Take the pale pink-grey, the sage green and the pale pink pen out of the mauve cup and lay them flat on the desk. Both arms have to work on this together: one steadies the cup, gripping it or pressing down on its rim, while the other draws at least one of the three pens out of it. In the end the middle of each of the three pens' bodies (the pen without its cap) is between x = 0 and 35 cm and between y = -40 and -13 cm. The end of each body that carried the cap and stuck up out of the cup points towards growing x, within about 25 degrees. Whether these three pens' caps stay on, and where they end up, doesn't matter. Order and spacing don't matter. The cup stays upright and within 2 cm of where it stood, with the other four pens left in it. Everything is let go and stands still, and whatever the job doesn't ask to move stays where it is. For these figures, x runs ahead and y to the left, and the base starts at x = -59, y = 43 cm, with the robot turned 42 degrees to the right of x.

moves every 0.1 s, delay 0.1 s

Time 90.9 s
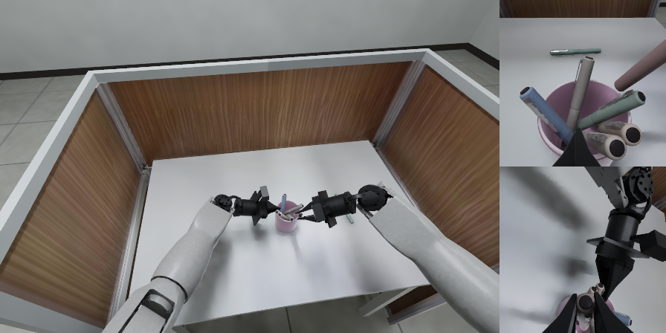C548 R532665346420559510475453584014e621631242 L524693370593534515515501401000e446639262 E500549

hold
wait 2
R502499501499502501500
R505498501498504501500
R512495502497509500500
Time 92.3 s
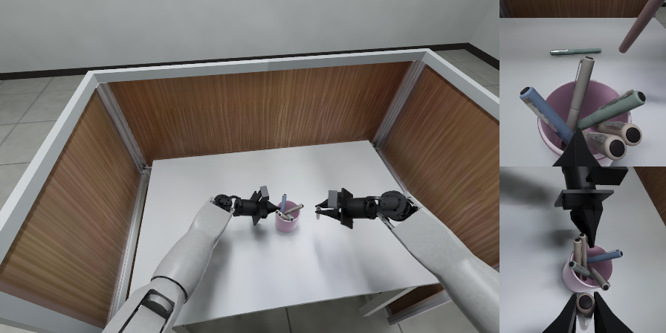C548 R549665352430561537521469593014e625632230 L524693370593534515515501401000e446639262 E500549

R515513509493518502500
R516514510493519502500
R517514511493519501500
R517514510493518501500
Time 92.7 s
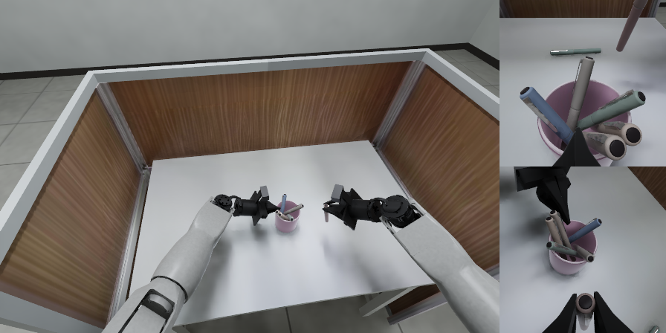C548 R557670356440563549546477586014e621635226 L524693370593534515515501401000e446639262 E500549

R516513510493518502500
R517513511494519502500
R516514511494519501500
R515514510493519502500
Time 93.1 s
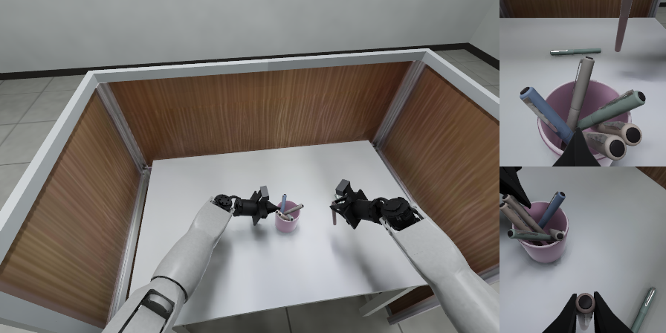C548 R566675361453567557568485572014e615639224 L524693370593534515515501401000e446639262 E500549

R515513511493519502500
R516512512493519502500
R515512512493519502500
R514512512494519502500
